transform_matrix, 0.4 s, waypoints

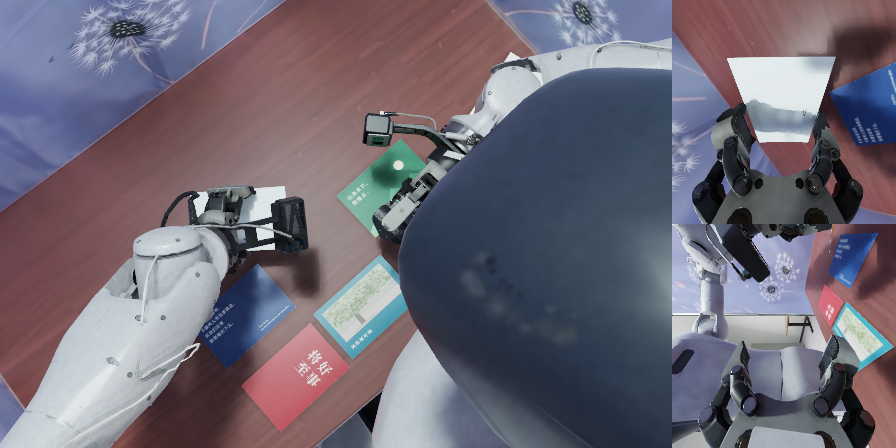R 243 -51 164, -6 100 -6, 5 -5 -100, 102. L 396 83 107, 21 -41 -89, -74 53 -42, 84. Camera 171 98 1064, 13 -12 -98, -67 -74 0
right matrix: 0.997 0.048 -0.058 0.243 0.061 -0.053 0.997 -0.051 0.045 -0.997 -0.056 0.164; gripper: 0.102
left matrix: -0.639 -0.740 0.209 0.396 -0.745 0.528 -0.408 0.083 0.191 -0.416 -0.889 0.107; gripper: 0.084

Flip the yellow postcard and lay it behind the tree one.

right matrix: 0.997 0.048 -0.059 0.243 0.061 -0.053 0.997 -0.051 0.045 -0.997 -0.056 0.164
left matrix: -0.827 -0.503 0.251 0.338 -0.507 0.475 -0.719 0.037 0.242 -0.722 -0.648 0.141; gripper: 0.077
